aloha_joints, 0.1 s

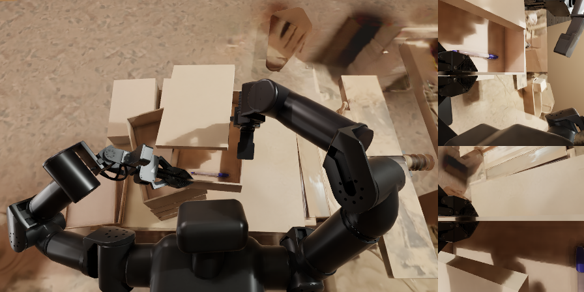R joints 18 -161 -33 -104 -18 -31 48, 450 -104 508, 33 -3 -94, 7 100 0, 6. L joints -33 65 8 -149 78 67 -52, 241 78 525, -6 -82 -57, -100 8 0, 6. Camera 1 -33 1341, 40 2 -91, 2 -100 -1
[-0.581, 1.127, 0.148, -2.595, 1.361, 1.175, -0.906, 0.06, 0.315, -2.808, -0.581, -1.822, -0.317, -0.546, 0.843, 0.06]

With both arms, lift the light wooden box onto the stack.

[-0.501, 1.128, 0.258, -2.612, 1.382, 1.198, -0.898, 0.00, 0.338, -2.834, -0.607, -1.788, -0.316, -0.555, 0.836, 0.00]
